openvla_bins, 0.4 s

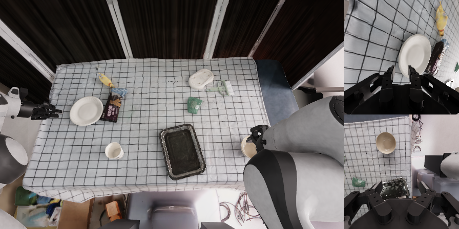R 247 129 531, -1 39 92, -3 92 -39, 85. L -577 -3 854, 52 16 84, 78 -49 -39, 32. Camera 854, 0 -41 -91

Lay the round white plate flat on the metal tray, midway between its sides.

128 128 128 128 128 128 255 128 128 128 128 127 129 96
